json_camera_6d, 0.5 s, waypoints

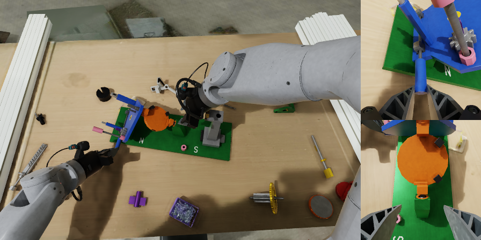R 3 -14 691, -48 33 81, 17 -87 46, 50. L -225 107 760, 46 -29 84, 85 -11 -51, 14. Camera 757, 0 -46 -89
{"right": {"position": [0.003, -0.014, 0.691], "rotation": [-0.862, -0.358, -0.359, 0.173, -0.873, 0.456], "gripper": 0.050}, "left": {"position": [-0.225, 0.107, 0.760], "rotation": [-0.242, -0.950, -0.198, 0.852, -0.111, -0.512], "gripper": 0.014}}

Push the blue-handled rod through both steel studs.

{"right": {"position": [0.004, -0.014, 0.691], "rotation": [-0.862, -0.357, -0.359, 0.173, -0.874, 0.455], "gripper": 0.050}, "left": {"position": [-0.224, 0.101, 0.763], "rotation": [-0.242, -0.950, -0.199, 0.853, -0.110, -0.511], "gripper": 0.000}}
